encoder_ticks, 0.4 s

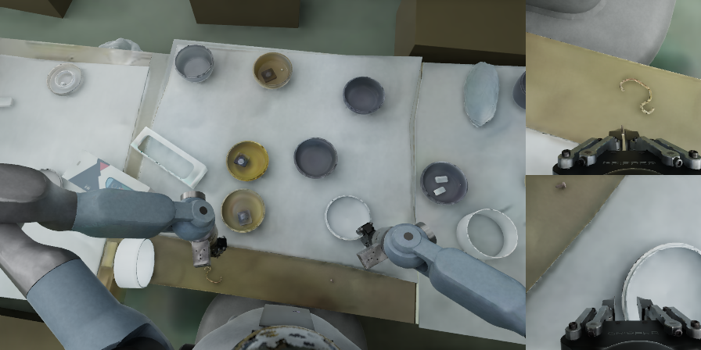R joints -21 24 -49 118 -30 -19 -50, 322 -208 29, 20 15 -97, 78 57 25, 27. L joints 140 39 -66 -121 17 -5 47, 216 214 55, -18 -4 -98, -24 97 1, 6. Camera 142 13 1132, 30 8 -95, 11 -99 -5
1814,2321,1491,3387,1712,1829,1479,27,3642,2487,1300,673,2244,1987,2588,6

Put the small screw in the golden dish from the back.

1876,2362,1523,3384,1740,1825,1392,28,3645,2526,1230,770,2111,2005,2597,0
